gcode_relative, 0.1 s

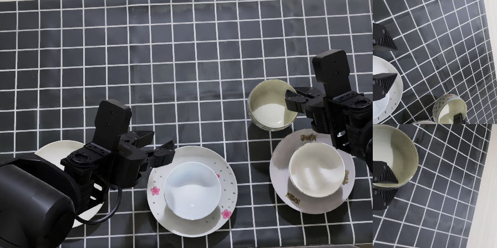R 385 -231 89, 44 25 -87, 35 -93 -9, 8. L 291 57 135, 33 -42 -84, -49 -84 22, 39. Camera 150 9 1040, 19 -1 -98, -5 -100 0

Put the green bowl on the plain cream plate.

T1 G91 G1 X-1.1 Y14.2 Z1.8 A0.1 B0.2 C1.0 S0.0
T2 G91 G1 X6.8 Y-0.3 Z1.4 A0.7 B-0.1 C-0.4 S38.9
